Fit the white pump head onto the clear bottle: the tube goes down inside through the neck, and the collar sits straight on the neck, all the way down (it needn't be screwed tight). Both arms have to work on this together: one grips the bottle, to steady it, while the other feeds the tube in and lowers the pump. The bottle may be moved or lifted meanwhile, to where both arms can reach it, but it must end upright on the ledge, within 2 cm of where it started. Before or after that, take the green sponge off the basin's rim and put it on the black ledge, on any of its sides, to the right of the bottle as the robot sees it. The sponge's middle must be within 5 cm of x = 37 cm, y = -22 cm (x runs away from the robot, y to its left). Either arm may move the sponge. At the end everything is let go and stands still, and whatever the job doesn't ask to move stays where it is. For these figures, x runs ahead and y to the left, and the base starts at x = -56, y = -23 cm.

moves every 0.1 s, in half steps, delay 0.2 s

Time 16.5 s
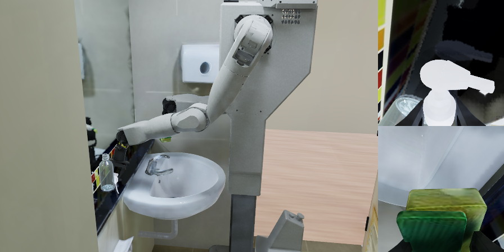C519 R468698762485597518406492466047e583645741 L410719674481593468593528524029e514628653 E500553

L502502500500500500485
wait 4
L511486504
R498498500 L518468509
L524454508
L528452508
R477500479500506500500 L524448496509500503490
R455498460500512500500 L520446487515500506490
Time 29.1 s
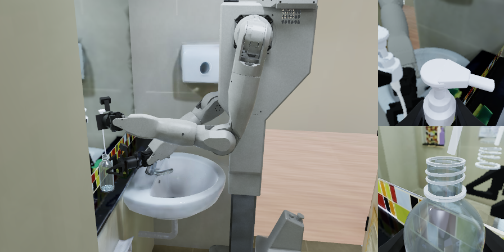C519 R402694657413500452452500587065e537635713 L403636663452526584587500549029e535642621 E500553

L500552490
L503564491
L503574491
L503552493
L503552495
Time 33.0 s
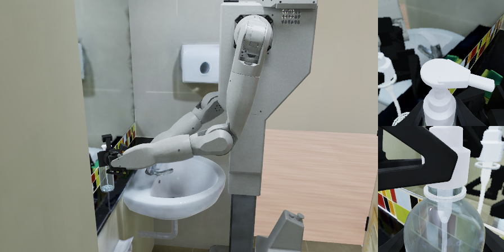C519 R402694657412500452452500588065e537635712 L404678659459526587590500543029e532641618 E500553

L504504501
L505502503
L505504503
L505504503
L502502502
hold
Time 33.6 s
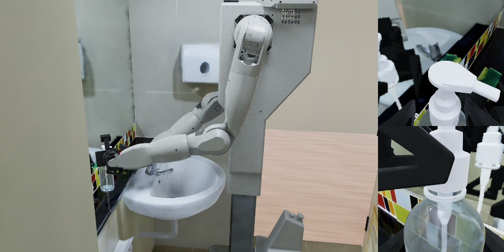C519 R402694657412500452452500588065e537635712 L403677658462527588592500539048e529640616 E500553

hold
hold
R500500500500500500526 L505496491500500500509
R500500500500500500526 L509494480500500500509
R500500500500500500518 L513492468500500500506
L514490461
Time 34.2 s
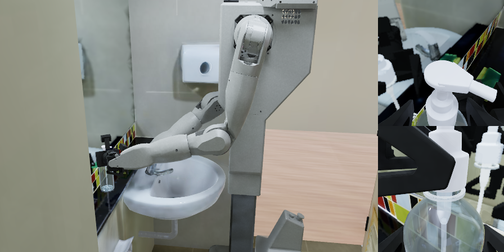C519 R402694657412500452452500588080e537635713 L403678659462527589592500539053e530640616 E500553

R522496511e526516534 L515488455
R542492524e555530554 L515488455
R561496541 L517488457
R571514556 L520488460
R576506549 L526486459
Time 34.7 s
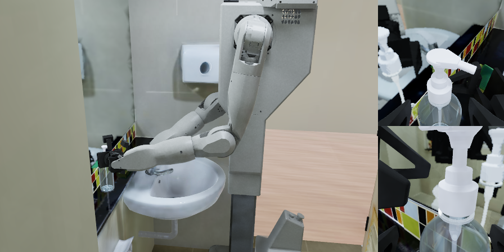C519 R405688656413497451451500587089e542638718 L407675651462526589592500539056e534641612 E500553

R575492539 L530486459
R557486529 L525488468
R555484528 L522490472
R557482527 L521488477
R553476526 L519488477
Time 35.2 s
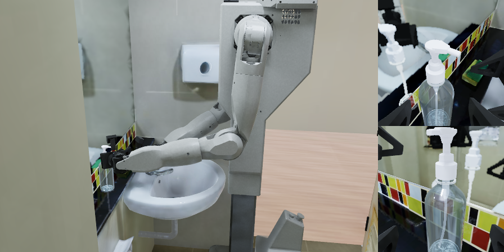C519 R422688666413499451451500587089e561644730 L413672643462526589592500540056e540642608 E500553

R547492527 L515492477
R531502517 L510496484
R525498514 L506494489
R520494513 L506494489
R520488511 L506494489
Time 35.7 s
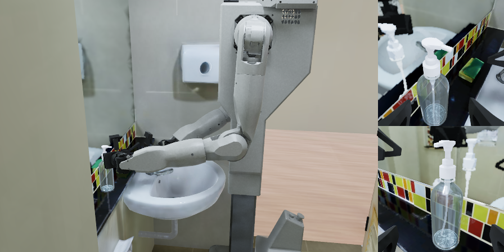C519 R432684671413500451451500587089e573645737 L417670639462526589592500540056e544642606 E500553

R518494511 L506496489
R518502511 L507496491
R518502509 L505496491
R514498510 L504496489
R514496510e520500499 L502494490
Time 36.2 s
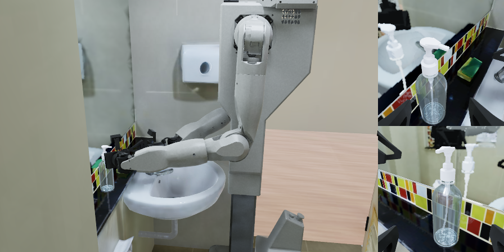C519 R435682672413499451451500587089e577645740 L418670638462526589592500539056e545643605 E500553

R510500511e516500498 L503496491
R509504503 L501498494
R504504499 L501498496
R504502497 L499496496
R502502498 L499496496
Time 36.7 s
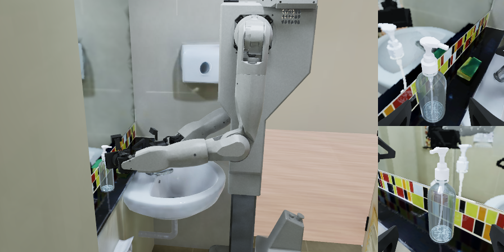C519 R437681676412499453453500588089e580645740 L419669637462526589592500540056e546643604 E500553

R502502498 L499498496
R504502497
hold
hold
hold
hold
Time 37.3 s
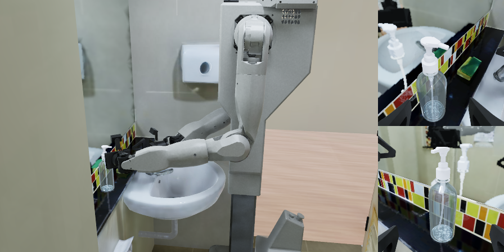C519 R437681675412499452452500588089e580645740 L419669637462527589592500539056e546643604 E500553

hold
hold
hold
hold
hold
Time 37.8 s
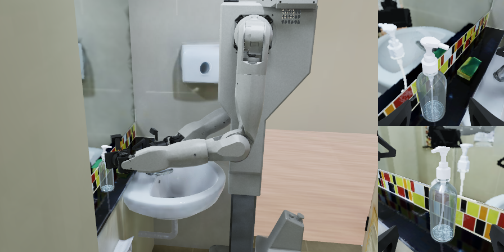C519 R437681675412500452452500588089e580645740 L419669637462526589592500539056e546643604 E500553

hold
hold
hold
hold
hold
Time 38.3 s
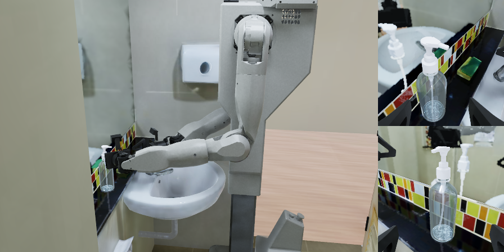C519 R437681675412500452452500588089e580645740 L419669637462526589592500539056e546643604 E500553

hold
hold
hold
hold
hold
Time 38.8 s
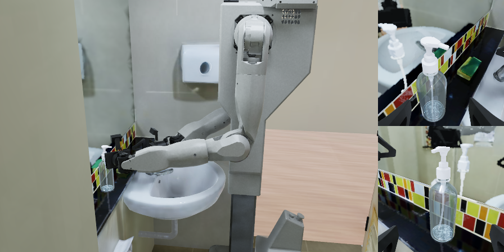C519 R437681675412500452452500588089e580645740 L419669637462526589592500539056e546643604 E500553

done
